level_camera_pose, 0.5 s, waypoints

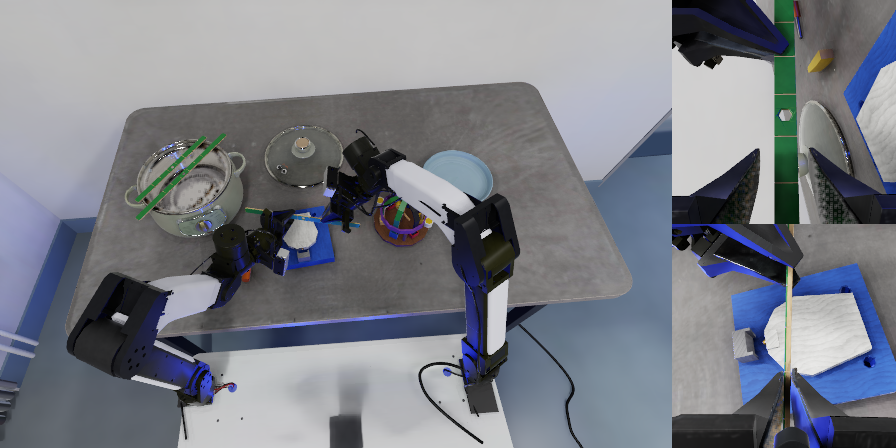R -43 770 460, -65 75 -12, 2 17 99, 3. L -125 760 460, 59 24 77, -20 97 -15, 30. Camera 891, -2 87 50, 100 2 0
R489692365435575488502517599003 L469690365559524577480597485030

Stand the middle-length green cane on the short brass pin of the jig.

R489692365435575488502517599000 L463688358559524577480597485030
